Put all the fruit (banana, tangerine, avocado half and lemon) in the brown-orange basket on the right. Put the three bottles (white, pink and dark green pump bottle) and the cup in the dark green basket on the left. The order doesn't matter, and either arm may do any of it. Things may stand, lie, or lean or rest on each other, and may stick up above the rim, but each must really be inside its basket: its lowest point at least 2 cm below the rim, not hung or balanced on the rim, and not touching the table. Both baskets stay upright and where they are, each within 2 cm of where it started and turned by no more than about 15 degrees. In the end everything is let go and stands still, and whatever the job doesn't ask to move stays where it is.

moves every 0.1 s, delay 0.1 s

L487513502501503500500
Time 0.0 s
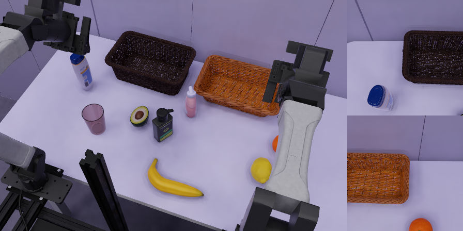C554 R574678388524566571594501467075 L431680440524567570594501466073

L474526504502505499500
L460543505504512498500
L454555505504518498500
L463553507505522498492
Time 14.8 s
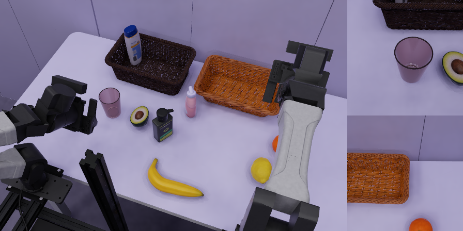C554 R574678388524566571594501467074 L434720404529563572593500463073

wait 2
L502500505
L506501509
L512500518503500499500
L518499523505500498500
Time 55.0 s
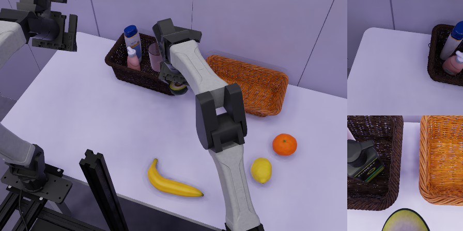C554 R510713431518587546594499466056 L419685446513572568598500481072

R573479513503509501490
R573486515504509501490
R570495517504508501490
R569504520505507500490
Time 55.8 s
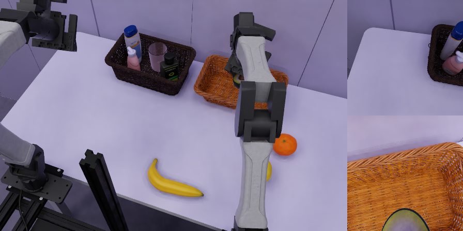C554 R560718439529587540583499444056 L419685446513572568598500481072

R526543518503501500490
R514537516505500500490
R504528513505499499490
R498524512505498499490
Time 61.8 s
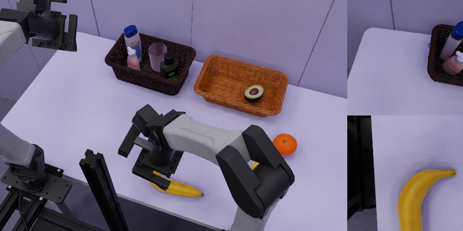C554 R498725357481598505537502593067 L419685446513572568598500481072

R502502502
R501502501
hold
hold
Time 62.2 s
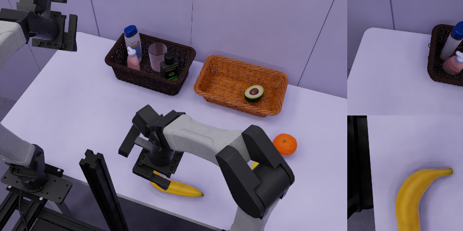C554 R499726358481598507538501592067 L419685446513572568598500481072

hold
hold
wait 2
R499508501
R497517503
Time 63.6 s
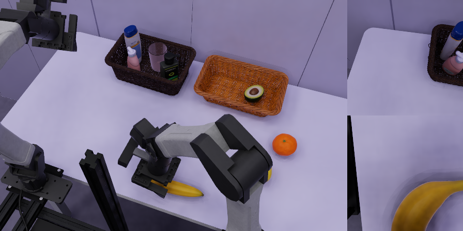C554 R497742359483599505538502592067 L419685446513572568598500481072

R495505504
R496502503
R497500502
R497500502
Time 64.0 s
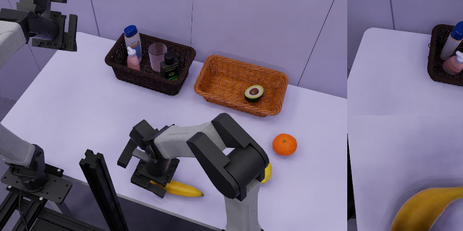C554 R496744360482598506538501592067 L419685446513572568598500481072

R498500501
hold
hold
hold
R500499501500500500460
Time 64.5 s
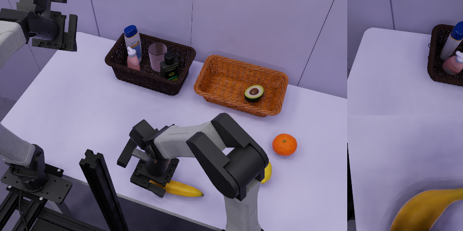C554 R496744360482598506538501592067 L419685446513572568598500481072

R500499501500500500460
R500499501500500500460
R500499501501500500465
R500499501501500500466
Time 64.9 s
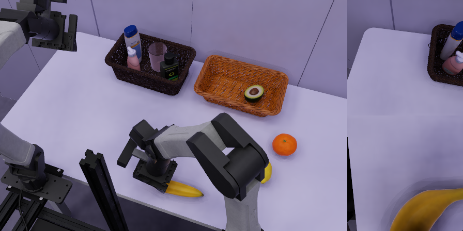C554 R495744360482598506538501592035 L419685446513572568598500481072

R500499501500500500466
R499499501500500500466
R501485503
R504471506
R512453517499507501490
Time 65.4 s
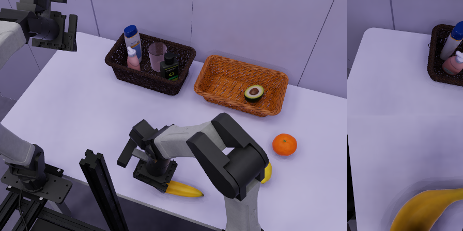C554 R496743360482598505538502592035 L419685446513572568598500481072

R518439527499514503490
R532438544497525506490
R542444550494532507490
R549454550491539509490
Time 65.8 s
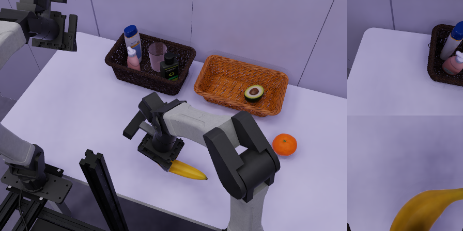C554 R501727373480597511554502584035 L419685446513572568598500481072

R550461548489543510490
R546468546489548513490
R543470546490551516490
R541471549493555519490
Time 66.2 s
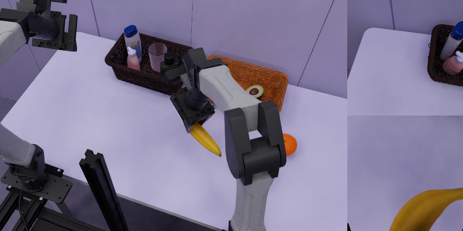C554 R518714394476595519586511550035 L419685446513572568598500481072

R540471553496557520490
R541478558500559520490
R541485561503560520490
R542492566506560518490
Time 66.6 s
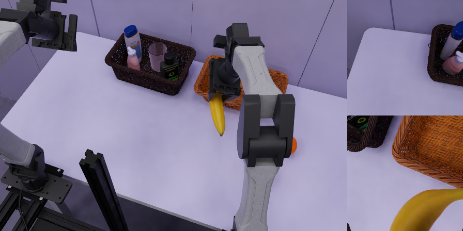C554 R534707412477591534596527494035 L419685446513572568598500481072

R544496574510560516490
R548497580513558512490
R552497583516557508490
R551503578515551505490
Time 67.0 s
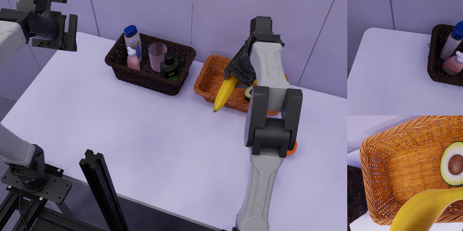C554 R547708432490586550574540446035 L419685446513572568598500481072

R549509571515546503490
R538523552512537502490
R530535535510532501490
R520540520508525501490
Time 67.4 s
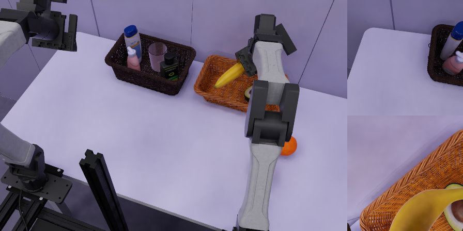C554 R558714452511580559546549426035 L419685446513572568598500481072

R514544512507520500490
R509539509505513500490
R507532509505508499490
R504521509505504499490
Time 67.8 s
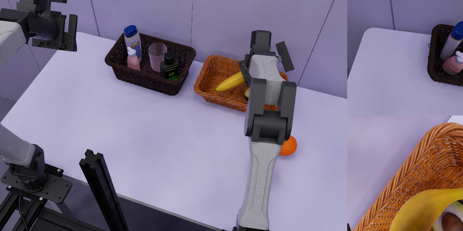C554 R562728453522578558531551420035 L419685446513572568598500481072

R502514508504502499490
R501509506503502499490
R500507504
R499507501
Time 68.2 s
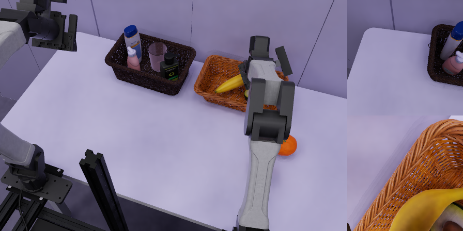C554 R563731455524576561530554421035 L419685446513572568598500481072

R499508500
R499509499
R499508498
R499506498
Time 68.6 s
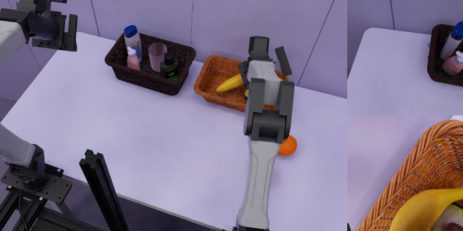C554 R563731456525575561529554421035 L419685446513572568598500481072

R500503499
hold
hold
hold
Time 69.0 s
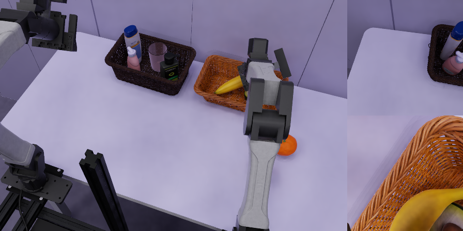C554 R563733455525576560529554421035 L419685446513572568598500481072

hold
R500499501500499500516
R500499501500499500516
R500499501500499500516
R500498501
R500497501
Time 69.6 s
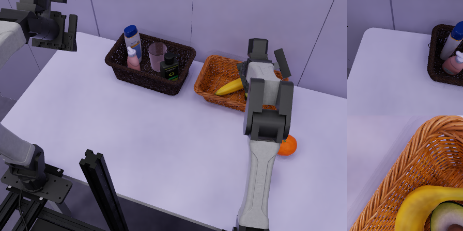C554 R563733455525576560529553421050 L419685446513572568598500481072

R500498501
R500498501
R500497501
R499485495
R499474490
R498457473500498500500
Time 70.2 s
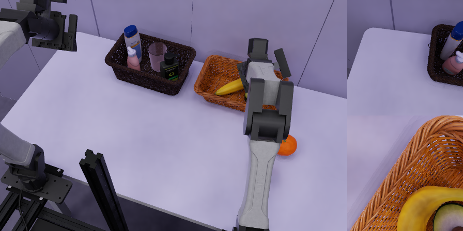C554 R563733455525576560529553421049 L419685446513572568598500481072

R498439457499497499500
R498433436497490495500
R499437425496484492500
R502456413492477487508
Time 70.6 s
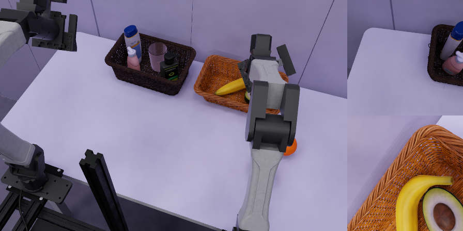C554 R561719444523576560535552422049 L419685446513572568598500481072

R505476405488472484508
R505490401487468480508
R504496400487464478500
R502501401491462476507
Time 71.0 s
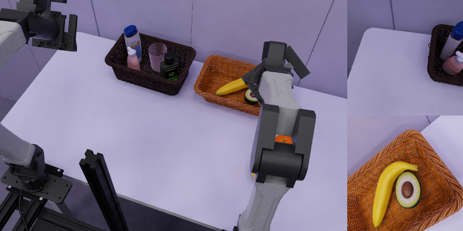C554 R562709417519578560560539430060 L419685446513572568598500481072

R503504404495461474505
R503513407499463475507
R504519414503464475500
R505522424506467478506
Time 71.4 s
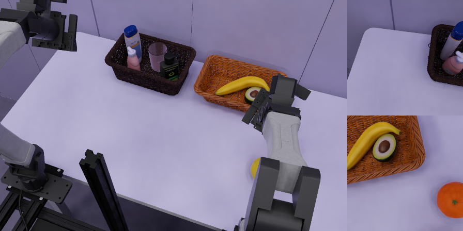C554 R563712385515578561587519455068 L419685446513572568598500481072

R504522432508470481500
R503519445508475485500
R500518454507479488500
R497521466504482492500
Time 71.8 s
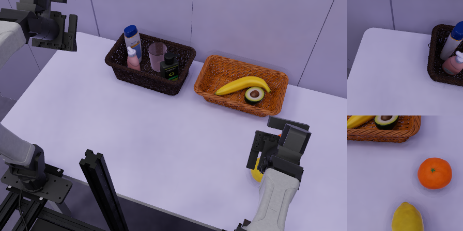C554 R566718363513571570597506477073 L419685446513572568598500481072

R493526471501485495500
R491530487498489499500
R491530501498492500500
R494523509500495500500
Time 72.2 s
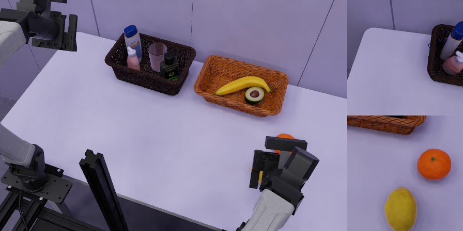C554 R566724356509568572599501487073 L419685446513572568598500481072

R498516513502497499500
R501508509503499498500
R503501507504501497500
R503500503503501498500
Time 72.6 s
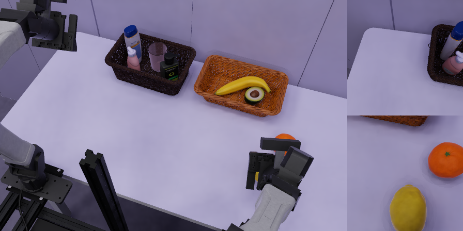C554 R565729359504570571600502492073 L419685446513572568598500481072

R501503499
R500504497
R499504497
R499504497
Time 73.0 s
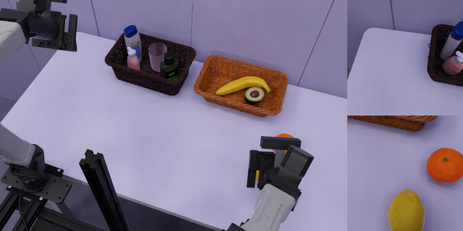C554 R565729360505569573600501492073 L419685446513572568598500481072

R500503498
hold
hold
hold
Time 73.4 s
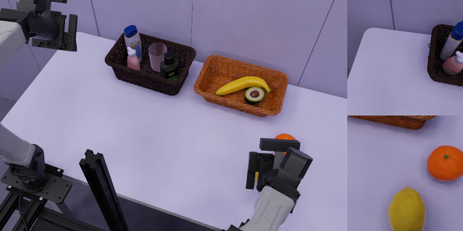C554 R565730359505569573600501492073 L419685446513572568598500481072

hold
hold
R500504503500501500500
R500509507500502500500
R501514513500503500500
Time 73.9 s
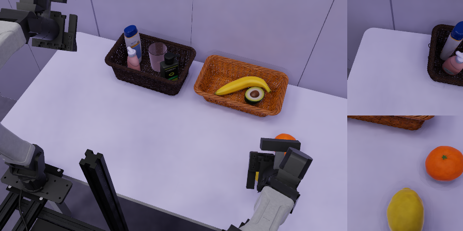C554 R566730359506568573600501491073 L419685446513572568598500481072

R502515517500504500500
R504513520502504499500
R507509522503504498500
R508507523504503498500
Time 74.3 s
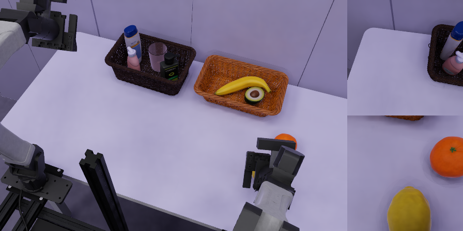C554 R565737362507571570599502488073 L419685446513572568598500481072

R508506523504502498500
R506504522504501498500
R505502520505500498500
R505500518505500498500
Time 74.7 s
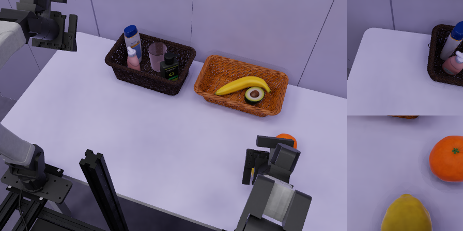C554 R566741366508571570599502486073 L419685446513572568598500481072

R505499516504500498500
R503499514503500498500
R502499512
R502497510
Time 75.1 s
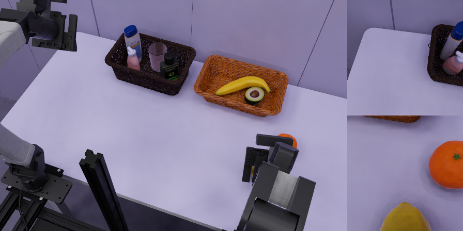C554 R566742369509570571599501486073 L419685446513572568598500481072

R502496508
R502496507
R501497506
R501497506
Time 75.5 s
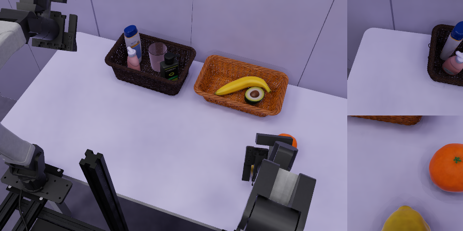C554 R567742370510569572599501486073 L419685446513572568598500481072

R501497505
R501497505
R501497505
R500498503
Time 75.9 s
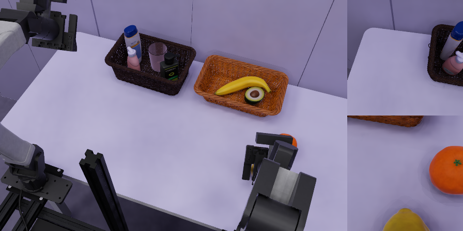C554 R567742371510569572599501486073 L419685446513572568598500481072

hold
hold
hold
R500500499500500500460
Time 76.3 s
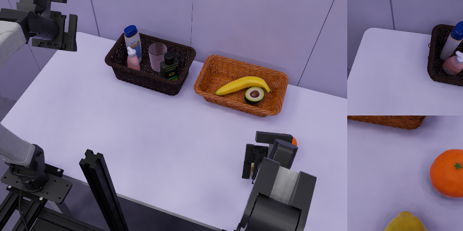C554 R567742372509568573599501487073 L419685446513572568598500481072

R500500500500500500460
R500500499500500500460
R500500500500500500460
R500500499500500500460
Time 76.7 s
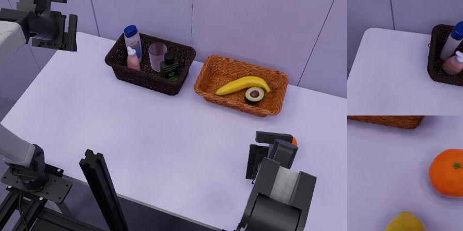C554 R567742372510568572599500486053 L419685446513572568598500481072

R500500499500500500460
R500490501
R499479503
R496460515
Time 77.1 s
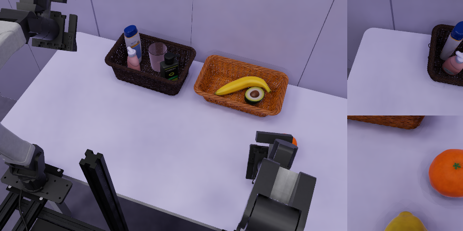C554 R567741372510568573599500486053 L419685446513572568598500481072

R492447524499498501490
R486449538497497502490
R482459545494497503490
R478473551491496503490
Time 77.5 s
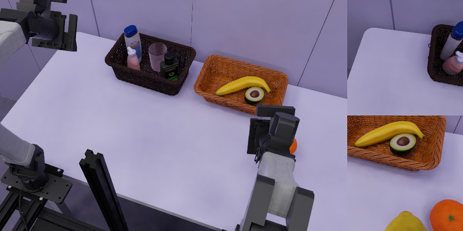C554 R565720386508562578600499491053 L419685446513572568598500481072

R478481553490496503490
R480484557491495502490
R482483561493495501490
R481491566493494501490
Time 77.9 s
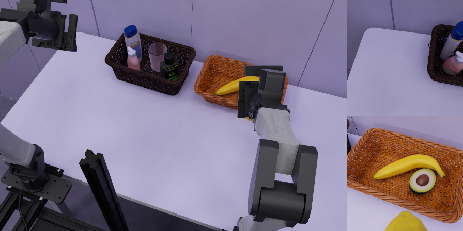C554 R558709409501564577600500499053 L419685446513572568598500481072

R480499568494494501490
R479512568493493501490
R479520567493493500490
R480528564493493500490
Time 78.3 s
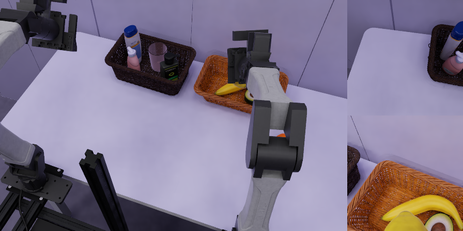C554 R552705436495564577600500507053 L419685446513572568598500481072

R480532560494493500490
R483540548494494500490
R487548538494495500490
R491554521493496500490
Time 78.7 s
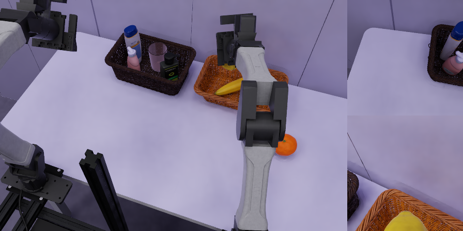C554 R547712458491564576599500511053 L419685446513572568598500481072

R493557511494496500490
R495549503495496500490
R496539503498496500490
R496528503500496499490
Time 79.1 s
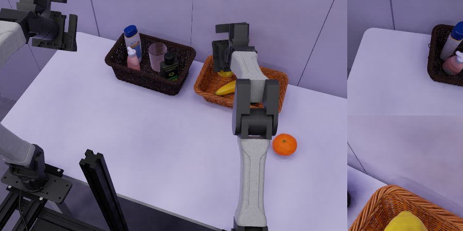C554 R546727462490569572599501512053 L419685446513572568598500481072

R496525502501497499490
R496523499499497499490
R496523497498497500490
R497521496497497500490
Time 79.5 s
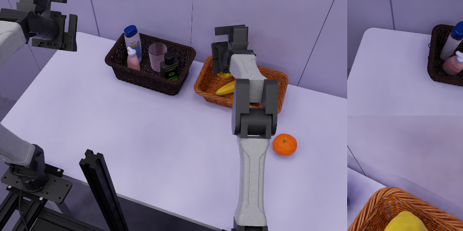C554 R546729464490567574599500513053 L419685446513572568598500481072

R497520496497497500490
R497520496497497500490
R497520496497497500490
R497519495497498500490
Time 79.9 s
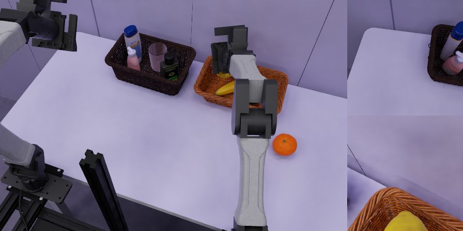C554 R545729464490567574599500514053 L419685446513572568598500481072

R498514495497498500490
R499506497
hold
R500496501
